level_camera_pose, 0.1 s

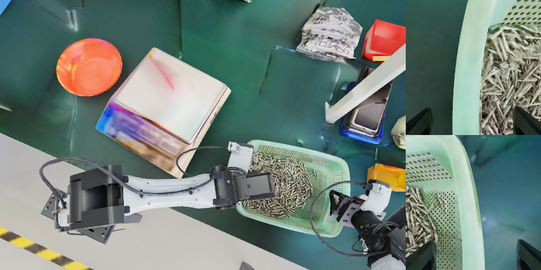R 385 802 60, -5 77 63, 94 24 -22, 68. L 107 821 126, 27 89 37, 96 -20 -22, 65. Camera 875, 0 96 28, 100 0 0
R596700265495577563594524478068 L527705282527589537596480478065

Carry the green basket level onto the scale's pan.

R596701265494578563594525478068 L526706281526590536596481478066
